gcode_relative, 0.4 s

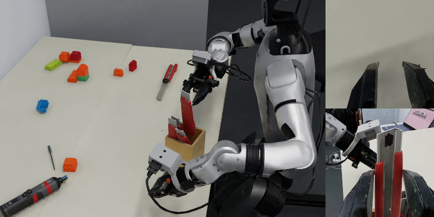R 214 141 211, 28 95 -14, 96 -29 0, 26. L 259 322 75, 71 -18 -69, -24 -97 1, 24. Camera 87 1010 819, 17 -79 -59, -98 -21 0

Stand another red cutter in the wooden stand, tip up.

T1 G91 G1 X-9.0 Y-2.7 Z-37.0 A-1.0 B-1.1 C-0.1 S8.9
T2 G91 G1 X0.0 Y0.0 Z0.0 A0.0 B0.0 C0.0 S24.1
